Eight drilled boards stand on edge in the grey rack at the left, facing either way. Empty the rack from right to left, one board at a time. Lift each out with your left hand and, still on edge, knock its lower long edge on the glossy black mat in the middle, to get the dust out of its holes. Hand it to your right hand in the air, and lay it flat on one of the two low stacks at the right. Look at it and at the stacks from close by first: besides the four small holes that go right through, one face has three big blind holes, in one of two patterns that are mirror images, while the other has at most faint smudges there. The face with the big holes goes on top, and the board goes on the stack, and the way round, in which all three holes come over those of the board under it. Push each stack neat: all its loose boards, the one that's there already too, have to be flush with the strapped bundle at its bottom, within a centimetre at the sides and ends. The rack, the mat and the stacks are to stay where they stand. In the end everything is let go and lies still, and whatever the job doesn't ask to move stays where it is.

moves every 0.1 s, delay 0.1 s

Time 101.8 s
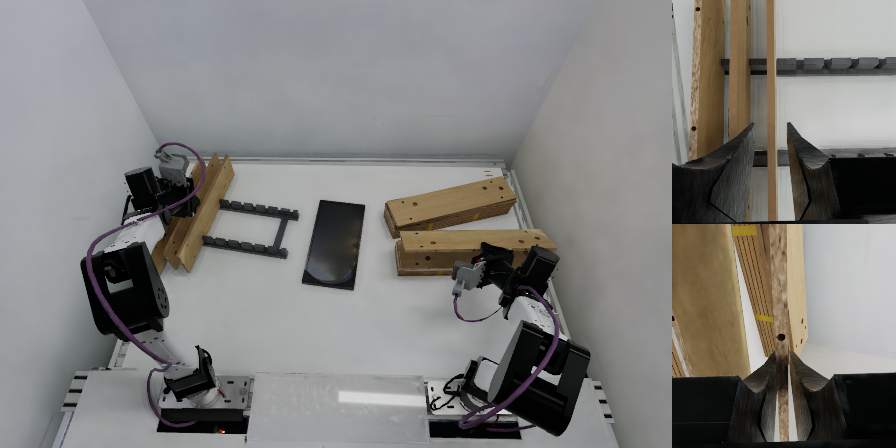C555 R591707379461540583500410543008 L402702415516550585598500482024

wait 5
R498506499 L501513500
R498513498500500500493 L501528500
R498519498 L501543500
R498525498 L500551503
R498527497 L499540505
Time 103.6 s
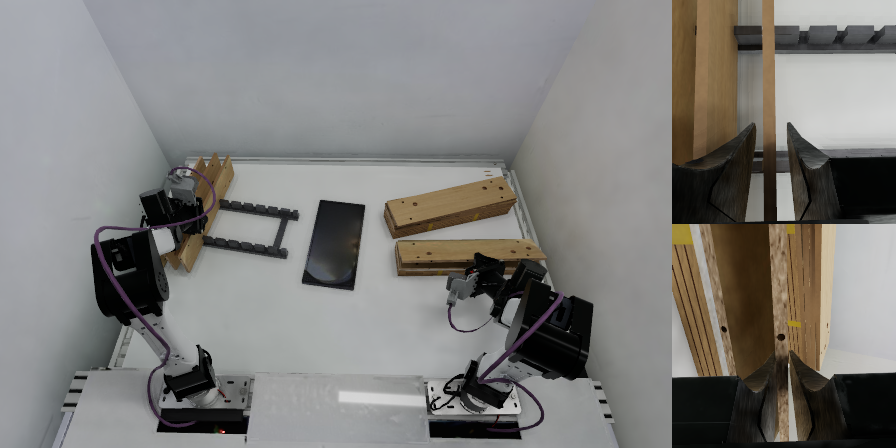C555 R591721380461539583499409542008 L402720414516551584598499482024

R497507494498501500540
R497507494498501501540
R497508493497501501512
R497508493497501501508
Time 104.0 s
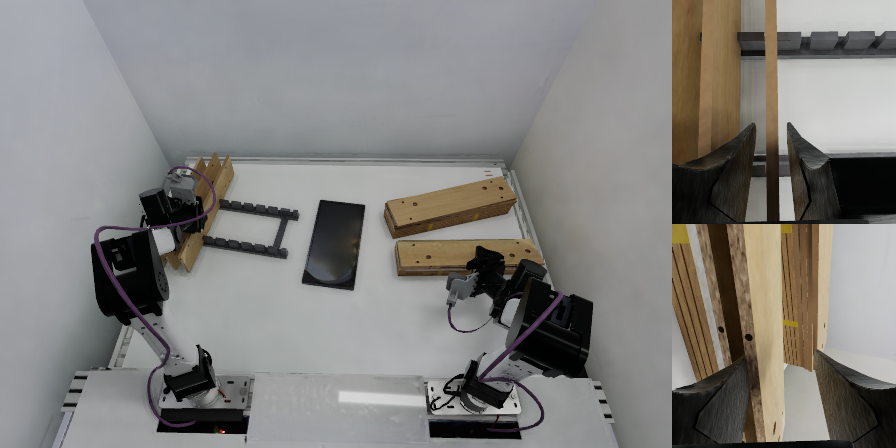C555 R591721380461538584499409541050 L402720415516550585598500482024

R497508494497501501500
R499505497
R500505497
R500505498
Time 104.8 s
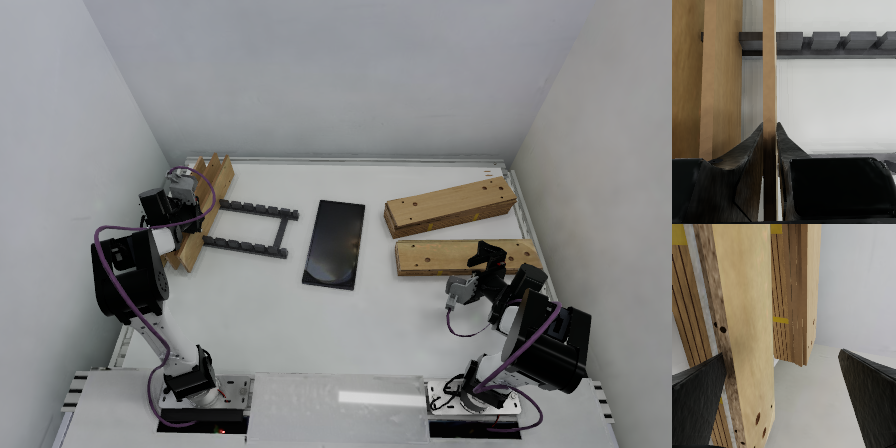C555 R591719375463536586498408538090 L402720415515550585598500482008

R501508481479530531500 L502490499499501499493
R504509485476536536500 L502479499499501499493
R504515484472541541500 L502460499
R508517484470544542500 L502442499
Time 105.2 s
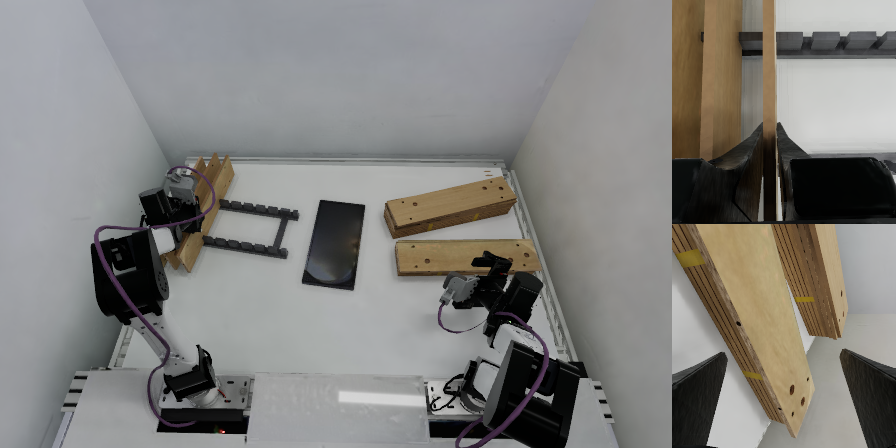C555 R589718369474540588530417547092 L402720415516551585598499482008

R510514489471546542500 L523433495501502500493
R511509493472547541500 L543427493504503500493
R509509495473547540500 L574440490507506500493
R507510496473547540500 L601456489507509499493
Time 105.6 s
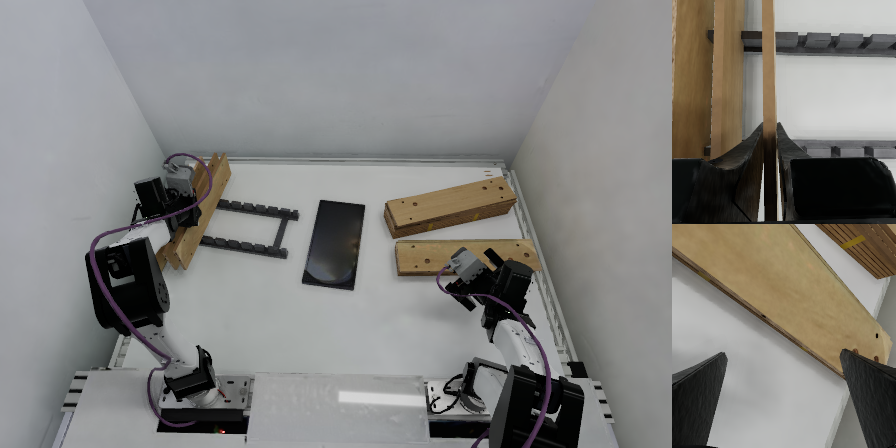C555 R590721366489555583574449544092 L406710412515555582599498483008

R505509498476544537500 L607473486506508499493
R504508498478541534500 L599486483505503500493
R502513503484531525500 L589486486506500500493
R501520508489523518500 L586480490509497500493
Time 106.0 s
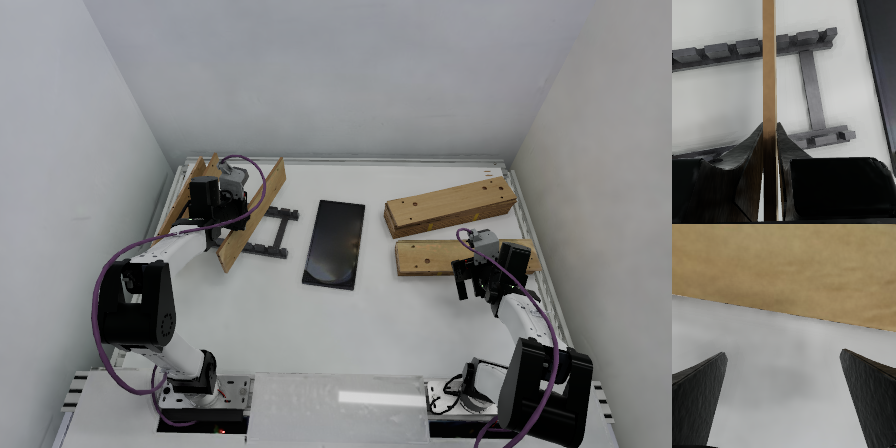C555 R590725365497572570598488516092 L443708404530558576594496466008

R501518518494514510500 L587472495512497499493
R503510530499508504500 L589471497513497498493
R504497539504504500500 L590474500513497497493
R505487544507502498500 L591476505512496496493
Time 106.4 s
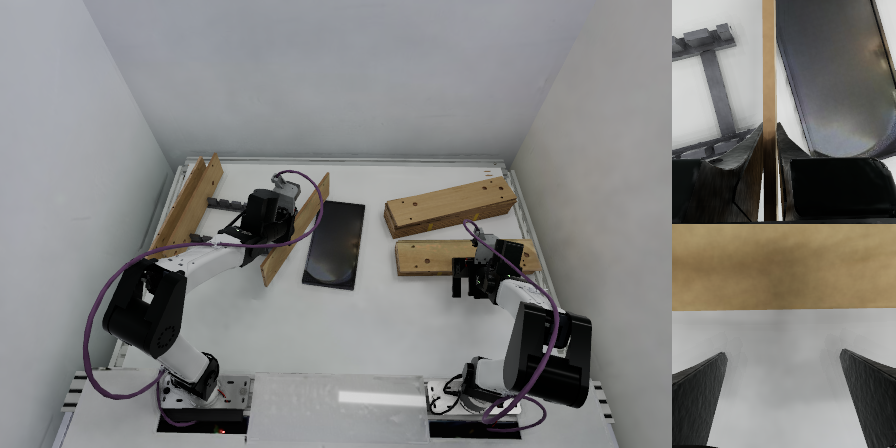C555 R589734365497580559600502502092 L474711394535560572591498458008

R506484539508501498500 L569491513513494495493
R505486532507501498500 L547504518514492494493
R505489524506501498500 L520509521513491494493
R504490519505500498500 L504510521511491495493
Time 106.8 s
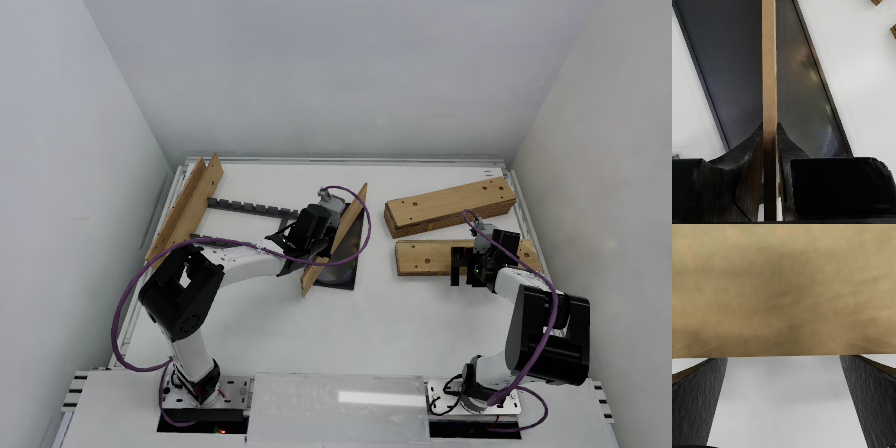C555 R589733372497579562600503501092 L497717391538559572589499454008

R505490518505500498500 L499508516510493496493
R505489518505500497500 L497509514509494497493
R505489518505500497500 L497514512507494497493
R505489518505500497500 L497520511505495498493
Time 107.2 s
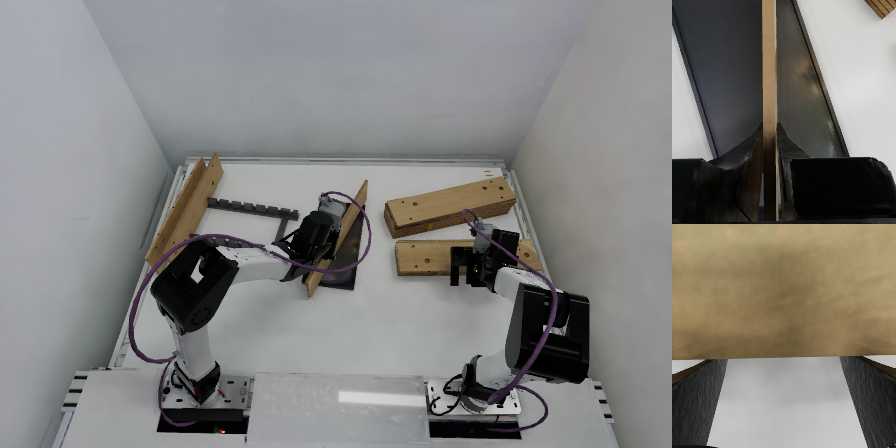C555 R589733372497579562600503501092 L498721393538552576590498457008

R505474504505500498500 L495494508503495500493
R500500500500500500500 L500500500500500500493
R500500500500500500500
R499507499 L501499499
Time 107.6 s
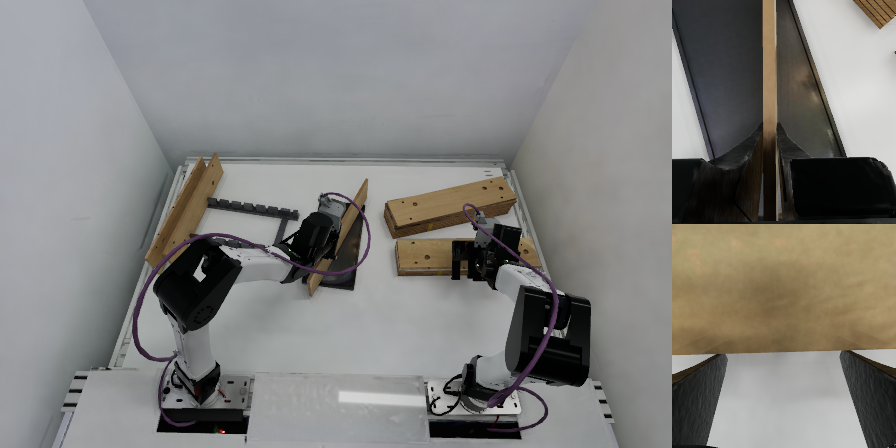C555 R590729375499576565600501501092 L498721394538551577590498457008

R500506498
hold
R501483489 L500478499501499501493
R503466479501499499500 L500457499
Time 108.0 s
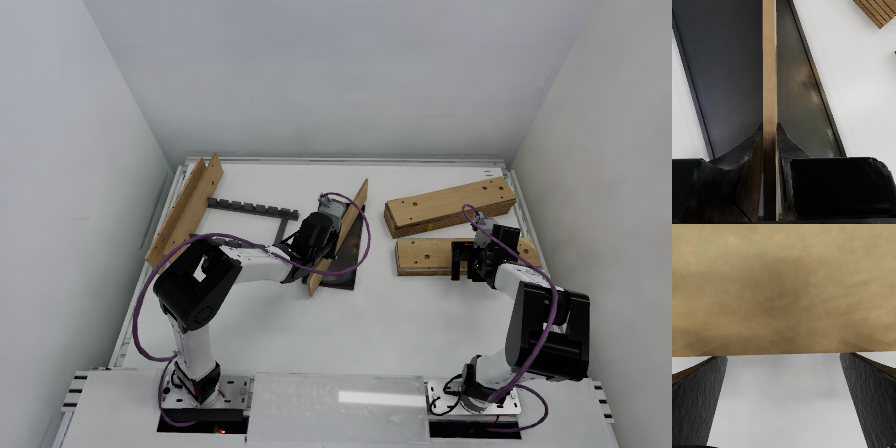C555 R590731375499577564600501501092 L498721394538551577590498457008

R496437487502498505500 L505435500507497507493
R490415499503497510500 L509415500513495511493
R477417521503495521500 L516406502523493515493
R463433530501493532500 L517402506530491518493
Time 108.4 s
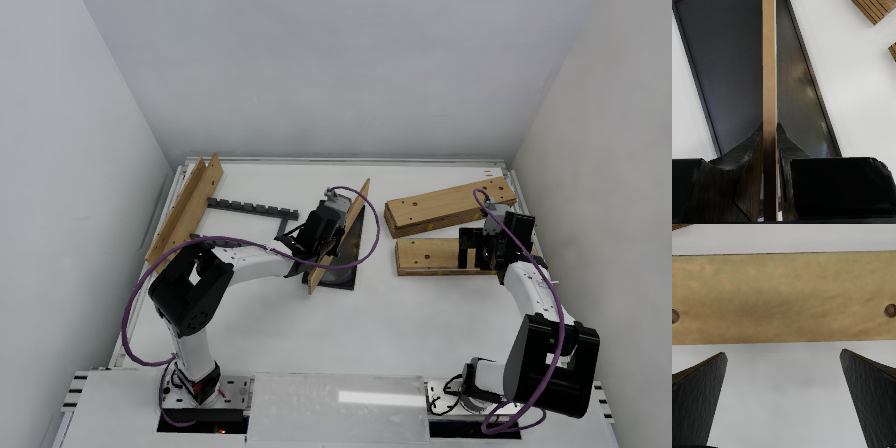C555 R590709378497570571600502502092 L501714392534555576590504456008

R452451533498492541500 L512405509534488520493
R447457536497491545500 L506408511535485522493
R445449541500491546500 L503411513535483522493
R444438545504491547500 L502417512534483522493
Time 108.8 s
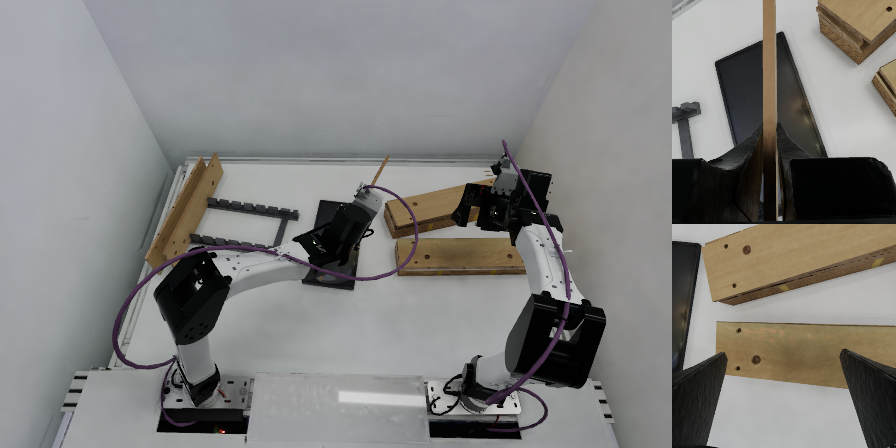C555 R581690394473560575594532508092 L510694391526539588587531461008

R447435544506491545500 L499429511529484518493
R448436544507490542500 L496436509525485513493
R458447534506491534500 L493445508519487506493
R467457525505492527500 L491451507515489501493
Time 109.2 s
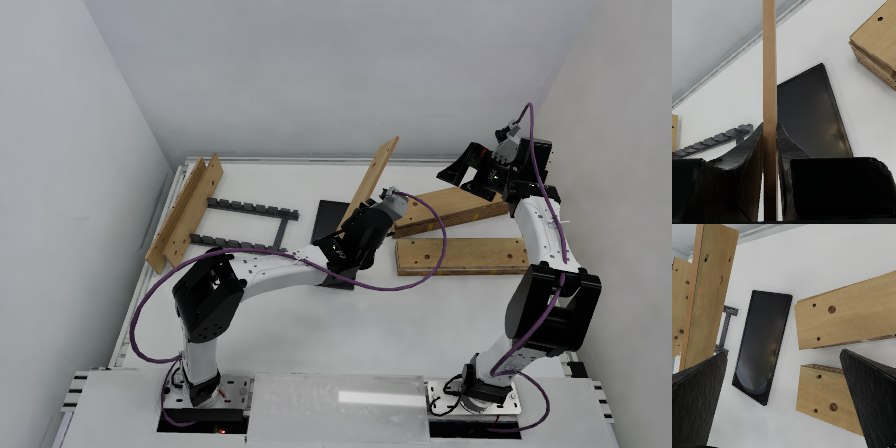C555 R569673410450539577575564516092 L514684393515524596579555474008

R479471511503494518500 L491458505512491497493
R488482503502496511500 L493463503510493496493
R493490498501496506500 L494465502509494495493
R495494497501497504500 L495467502508494495493
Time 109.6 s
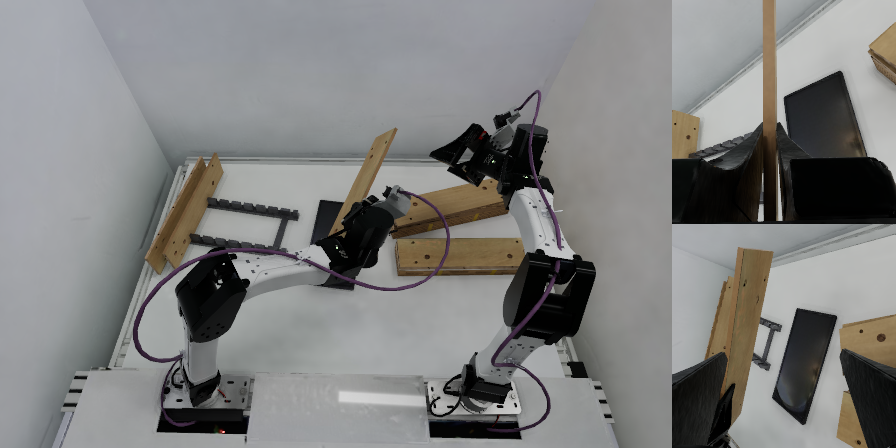C555 R564665416443527577563575520092 L513681394511519598578560480008

R495497496500497502500 L496470501507495494493
R496498496500497502500 L497474500505496495493
R497499496500497501500 L498484499503498496493
R497500497 L498492499
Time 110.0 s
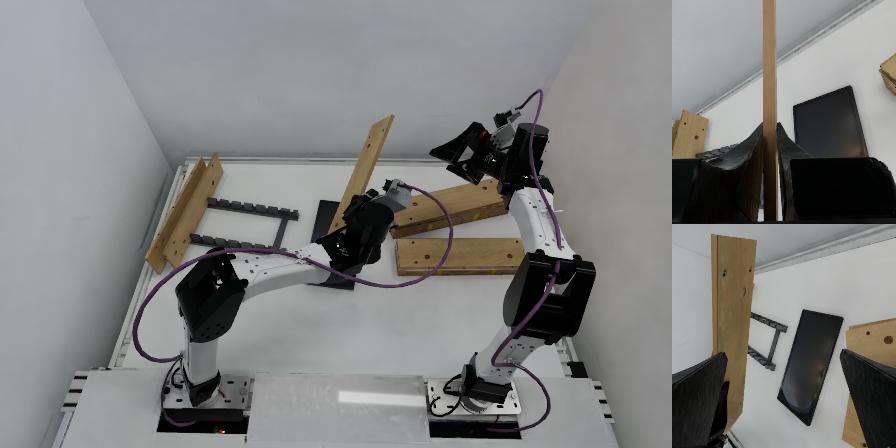C555 R563664416441525577561577521092 L513675395507513599581558487008

R499500498 L498496499
L498497499
L499497499
L499498499
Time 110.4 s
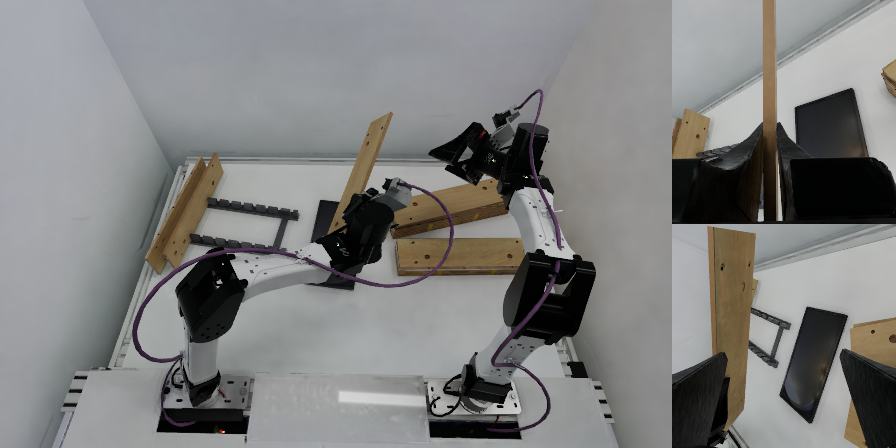C555 R562664415439525576560577522092 L513674395506512599581557488008

L499498499
hold
L500502499
L501504500
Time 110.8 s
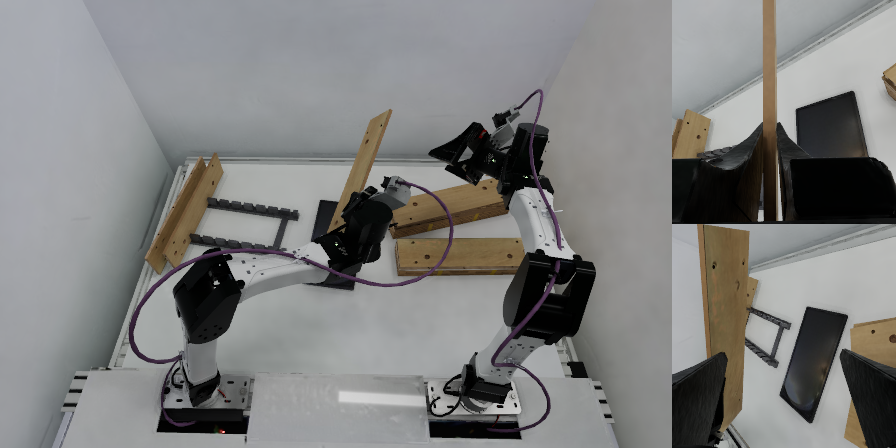C555 R562664415439525576559577522092 L512672394506511599582556489008

L501506500
L501506500
L500505500
L500504500
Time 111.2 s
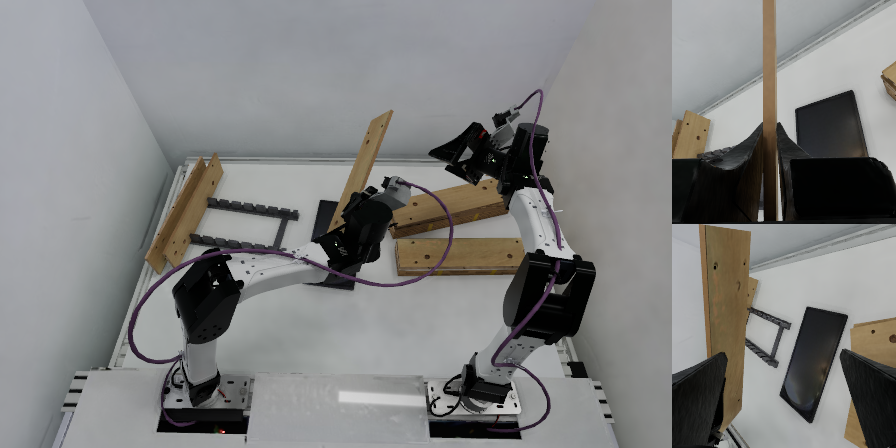C555 R562664415439525576559577522092 L512672394507512599581557488008

L500504500
L499503500
L499503500
L499503500
L499503500
R498501499499500501468 L499502502497501495493
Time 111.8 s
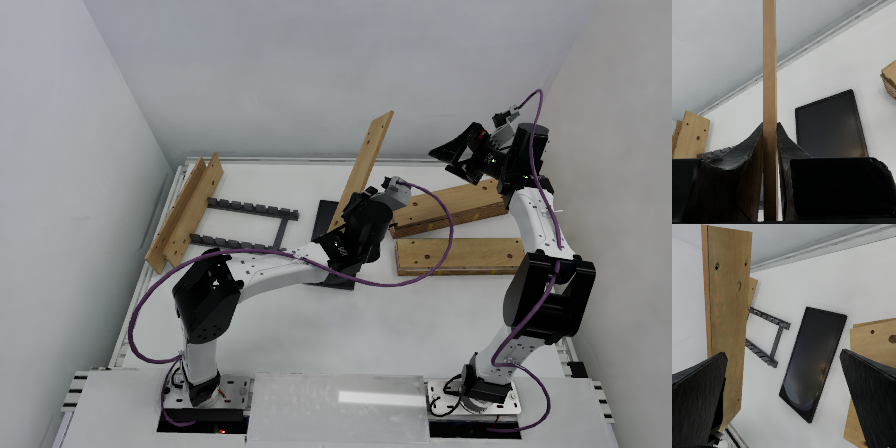C555 R562664415439525576560577523092 L512672394507512599581557487008

R497501497499500502468 L500501503494503489493
R495500495498500504476 L500499504489506480493
R493500494497500506500 L500493506485508472493
R490499491496499508500 L499486508483509465493
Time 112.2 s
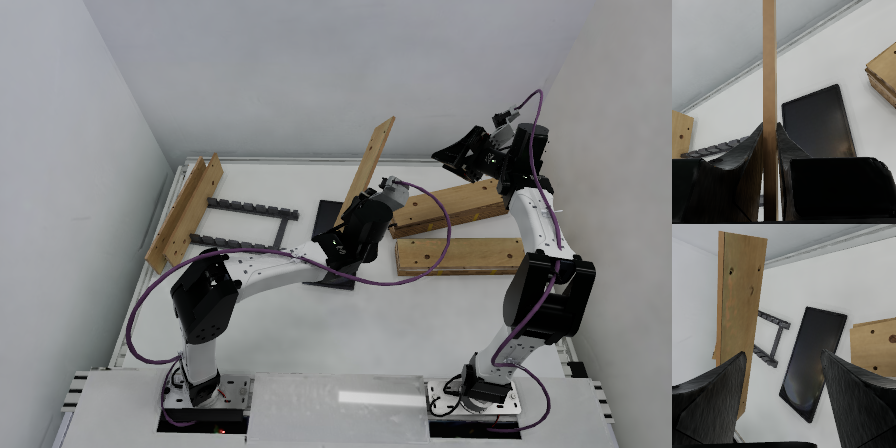C555 R562664415439525576559577522060 L513676394512519598584550480008

R487497488496498509500 L501481508482509460493
R484493485497498511500 L505481506482510458493
R481490483497497513500 L509483504481511458493
R480488482497497514500 L512484503481512458493
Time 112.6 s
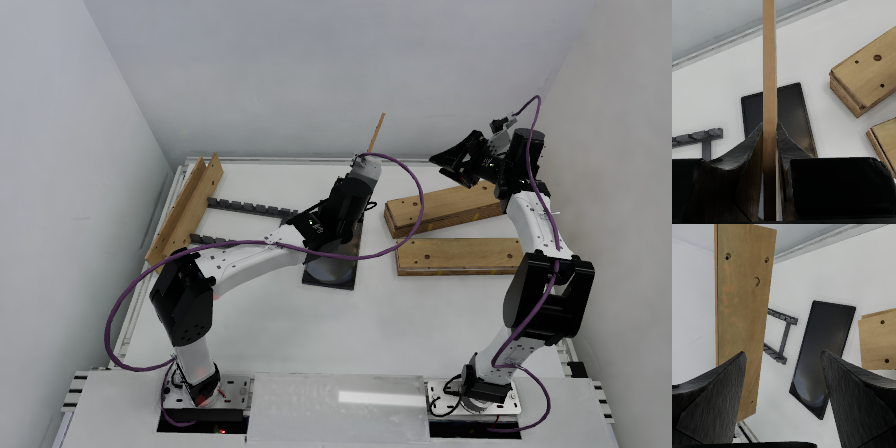C555 R560666413438525575554582518060 L510674397525530592594516469008

R480486482497496515500 L513482503481513458493
R480487482497496515500 L513478503481513457493
R480488481496496515500 L513475502482513457493
R480488481496496515500 L513474501482514457493
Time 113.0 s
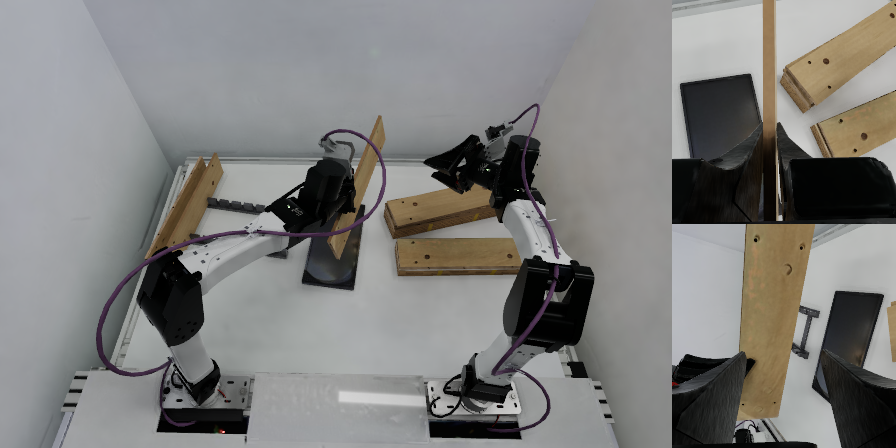C555 R556665410434520573544588515060 L510674399543537582590477463008

R480488481496497515500 L513474500483514457493
R481488482497497515500 L514475500483514456493
R481488482497497515500 L514474500484514456493
R482487482497497515500 L514471500485515455493
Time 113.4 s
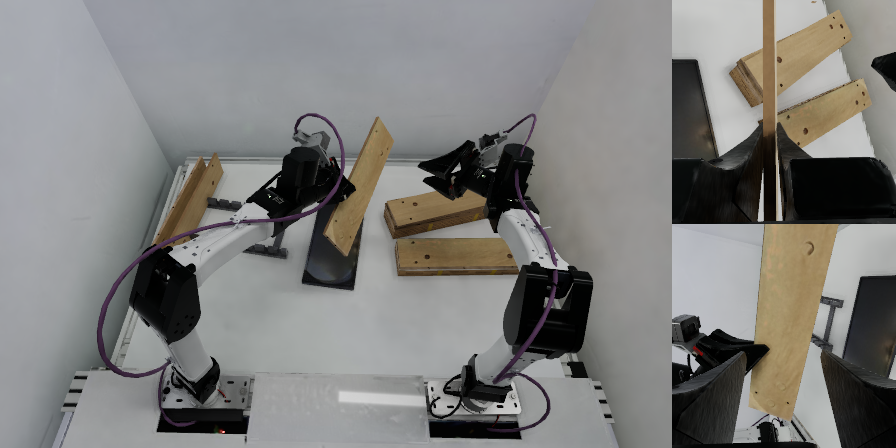C555 R551665406431515571533594512060 L509673401561536571573440468008

R482487482496497515500 L514470502486515455493
R483487482497497514500 L514471503486515455493
R483487483497497514500 L513476504485515456493
R485489484497497513500 L512482504484516458493
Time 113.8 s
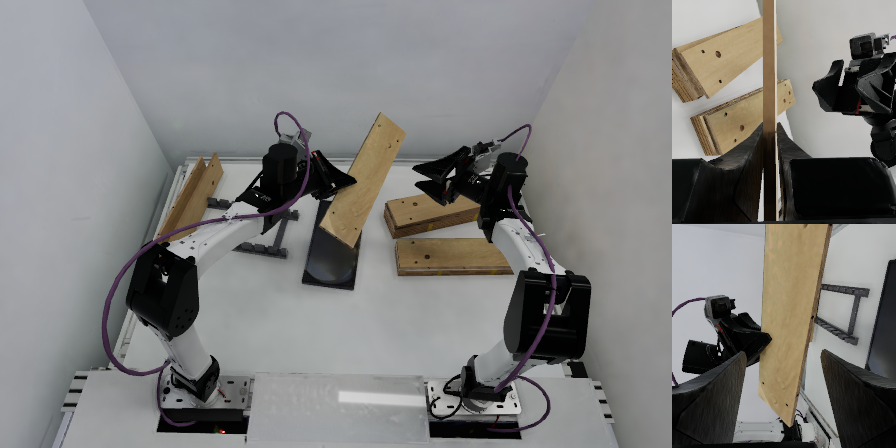C555 R546664402429510569521597508060 L510666402576520561542412477008

R486490485497497512500 L510486504483516459493
R488490487498497511500 L507486502487513465493
R490490488498498509500 L505484501491511471493
R484491496499498507500 L504484498497508480493
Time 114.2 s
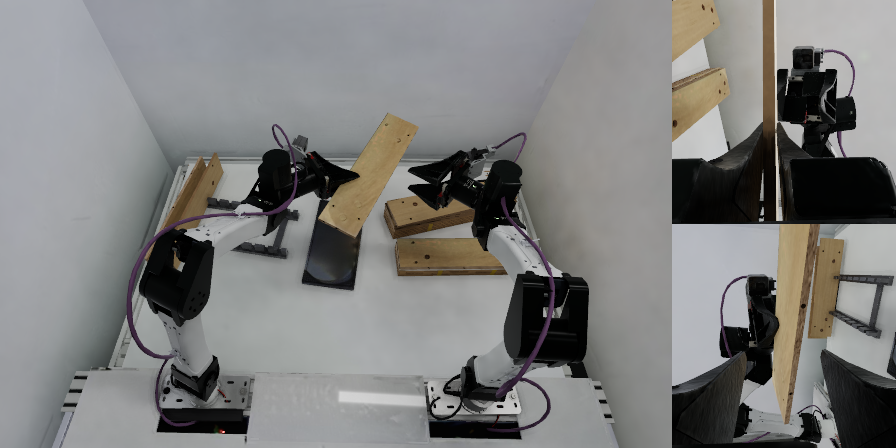C555 R543663399427505568512599505060 L511666404585504552509401493008

R477492503500499505500 L502485499501506486493
R470493511500499504500 L501491500502504492493
R469496519500501503500 L500498502502502495493
R474496524500503503500 L500503504501501497493
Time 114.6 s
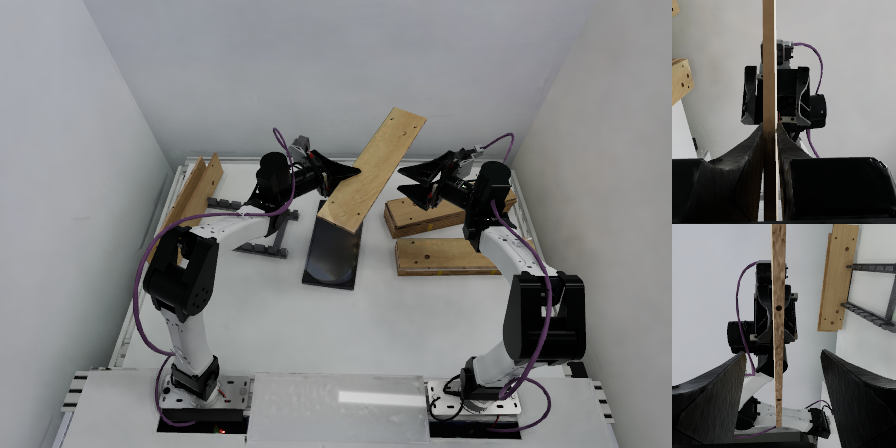C555 R534662399423503564508600505060 L512660403588494548496400496008

R480495525500504502500 L500505505
R489493518501504502500 L500506505
R495491513502504502500 L499505504
R499493508501503502500
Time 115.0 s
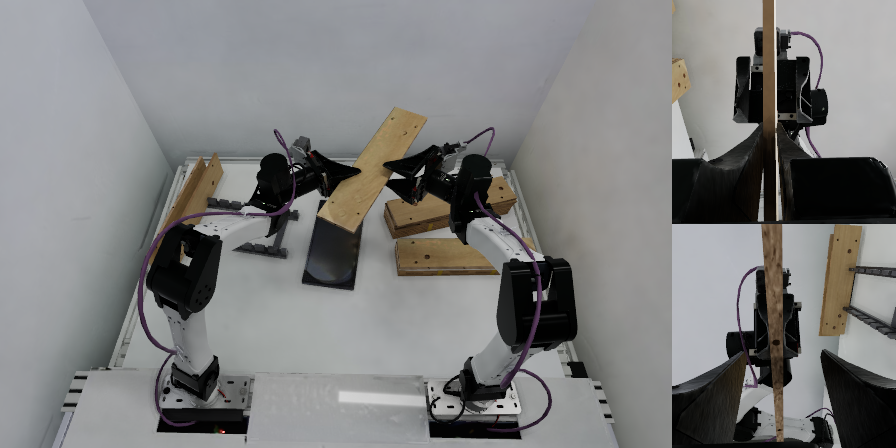C555 R529662403423503564508600505060 L512662404588493547494400496008

R500494507501503502500 L499497499
R500494506501502502460 L500497499
R499494506501502502460 L500498499
R499495505501501502460
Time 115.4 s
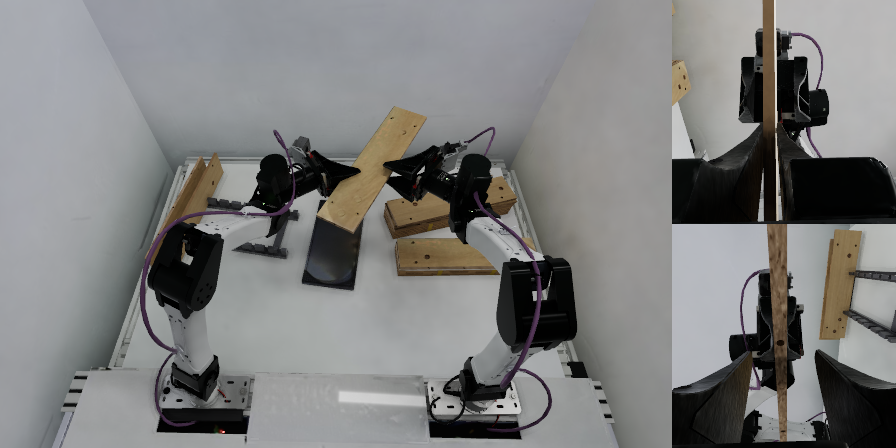C555 R529662404425503566508600505036 L512662404588492547493400495008

R499496503500501502478
R499497501500501501483
R500498500500500500493
R500498500500500500493
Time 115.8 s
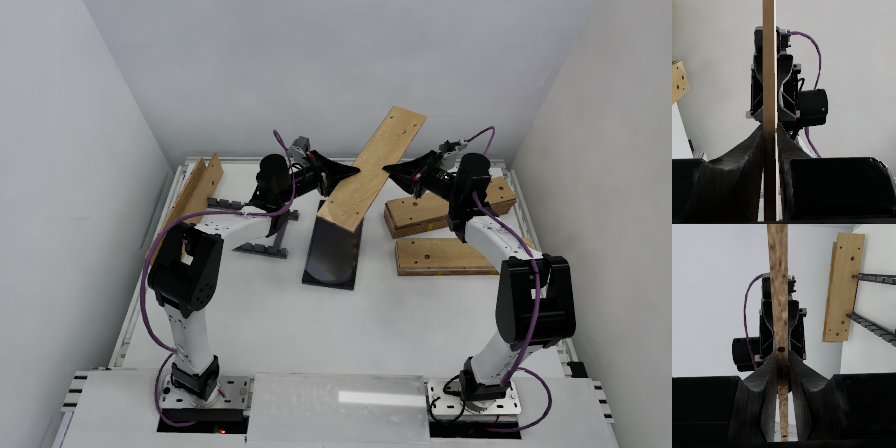C555 R529661405425502566507600505008 L512662404588491547493400495008

R500498500500500500493
R500498500
hold
hold
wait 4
